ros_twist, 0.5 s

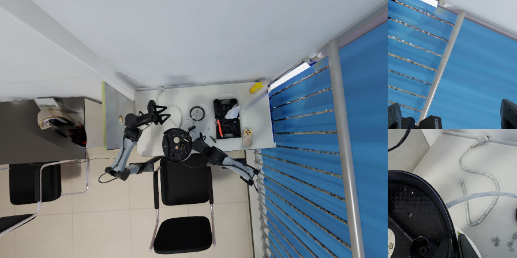R 267 -26 349, 56 60 -57, 54 -79 -30, 6. L 396 86 425, 29 -96 -2, 39 10 91, 76. Camera 249 -73 1207, 5 1 -100, -4 -100 -1

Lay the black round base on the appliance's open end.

right_twist: {linear: {x: -0.001, y: -0.003, z: -0.015}, angular: {x: -0.01, y: 0.00, z: 0.01}}
right_gripper: {position: 0.000}
left_twist: {linear: {x: 0.000, y: 0.000, z: -0.002}, angular: {x: 0.01, y: 0.01, z: 0.00}}
left_gripper: {position: 0.076}
